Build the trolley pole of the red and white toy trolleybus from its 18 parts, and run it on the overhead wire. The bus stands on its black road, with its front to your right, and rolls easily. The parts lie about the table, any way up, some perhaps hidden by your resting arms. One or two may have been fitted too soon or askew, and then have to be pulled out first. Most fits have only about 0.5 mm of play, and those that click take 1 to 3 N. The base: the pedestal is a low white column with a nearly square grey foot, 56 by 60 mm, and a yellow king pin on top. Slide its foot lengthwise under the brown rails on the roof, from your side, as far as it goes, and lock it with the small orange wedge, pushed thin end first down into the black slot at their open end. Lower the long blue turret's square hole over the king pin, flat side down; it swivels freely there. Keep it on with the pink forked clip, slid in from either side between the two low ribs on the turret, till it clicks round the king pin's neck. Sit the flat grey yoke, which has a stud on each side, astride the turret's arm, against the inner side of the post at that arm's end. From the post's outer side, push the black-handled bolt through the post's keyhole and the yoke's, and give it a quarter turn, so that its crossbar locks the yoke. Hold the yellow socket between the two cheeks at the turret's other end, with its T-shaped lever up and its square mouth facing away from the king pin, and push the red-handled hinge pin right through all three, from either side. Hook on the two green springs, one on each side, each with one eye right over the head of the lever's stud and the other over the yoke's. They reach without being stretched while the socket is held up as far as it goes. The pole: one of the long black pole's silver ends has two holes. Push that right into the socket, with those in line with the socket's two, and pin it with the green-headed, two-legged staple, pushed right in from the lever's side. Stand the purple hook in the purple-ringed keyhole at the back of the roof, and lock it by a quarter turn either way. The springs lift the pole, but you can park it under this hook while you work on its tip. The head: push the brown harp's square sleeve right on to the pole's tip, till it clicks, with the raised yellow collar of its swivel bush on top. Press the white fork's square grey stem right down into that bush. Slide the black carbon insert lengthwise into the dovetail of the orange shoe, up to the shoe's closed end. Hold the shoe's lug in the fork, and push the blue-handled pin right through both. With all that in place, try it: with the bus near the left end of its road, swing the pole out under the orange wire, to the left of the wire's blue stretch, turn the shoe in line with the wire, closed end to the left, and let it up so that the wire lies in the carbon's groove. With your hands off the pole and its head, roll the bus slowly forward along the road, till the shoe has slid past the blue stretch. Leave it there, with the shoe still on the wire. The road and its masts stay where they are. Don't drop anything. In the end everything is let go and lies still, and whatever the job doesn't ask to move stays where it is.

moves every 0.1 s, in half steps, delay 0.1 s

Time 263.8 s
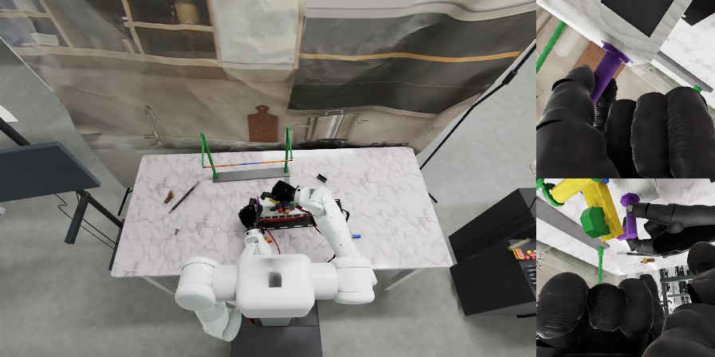C559 R492788396444576467557507418047e575785315 L478814408561518577422499562012e450788276

R512502525488530513500
R512502525488532513500
R512502525488532513500
R513502524489528514500
R512502520492524511500
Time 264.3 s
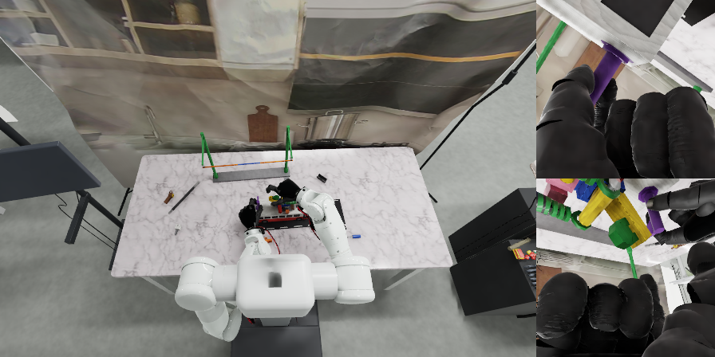C559 R495788403428565478531502405047e570787309 L478814408561518577422499562012e450788276

R509502517492520509500
R503498508496510504500
R504500507496510504500
R506500511494514506500
R506500511496514507500
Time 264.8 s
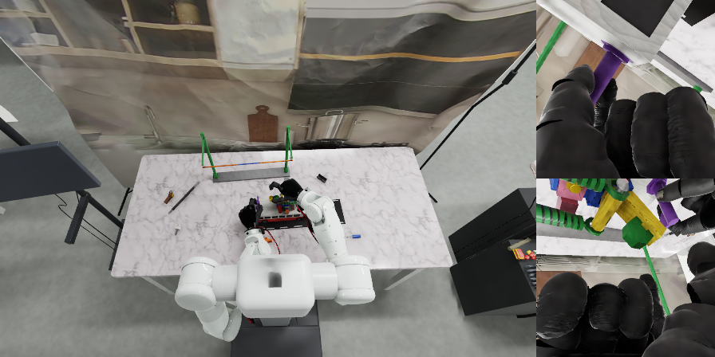C559 R497789406421560485517498402047e567789306 L478814408561518577422499562012e450788276

R505498513496514507500
R504500510496512504500
R502498504
hold
hold
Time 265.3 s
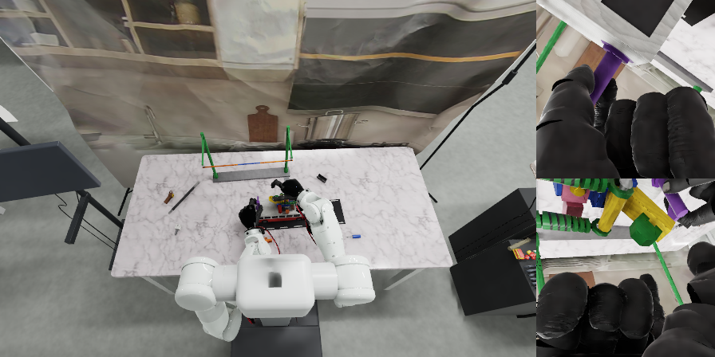C559 R498789408418556490509495401047e564789304 L478814408561518577422499562012e450788276

hold
R500512500499502501475
R500524500500502503475
R501528499497502503492
R500518497
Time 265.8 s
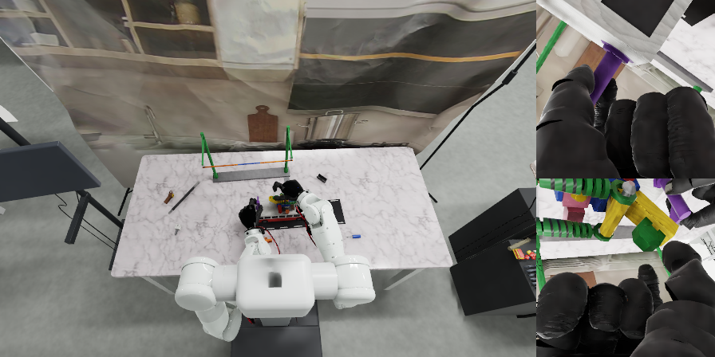C559 R498791409417555491508495400023e564789303 L478814408561518577422499562012e450788276

R499512499
R497514500
R499518499
R497518497
R497518497
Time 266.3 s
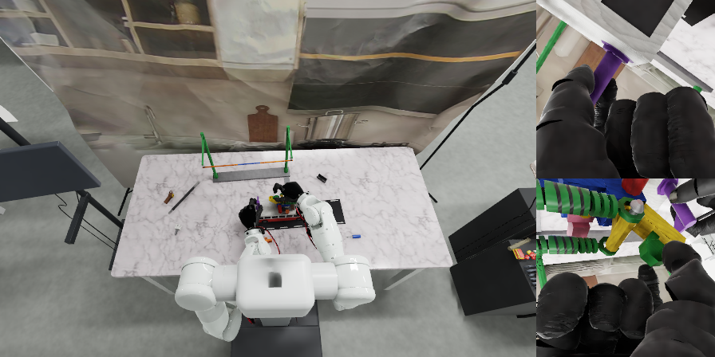C559 R498795409417555491507495400023e563790302 L478814408561518577422499562012e450788276

R497514497
R497508497500500500477
R497504497500500500477
R497502497500500500495
R497502497500500500495
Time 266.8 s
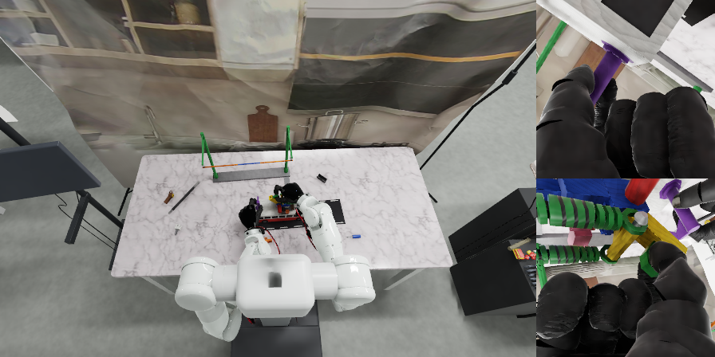C559 R498797409417554492507495400008e563790301 L478814408561518577422499562012e450788276

R497502497499500499495
R497502497
hold
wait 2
R503502500500498506495
R506500500500498511495
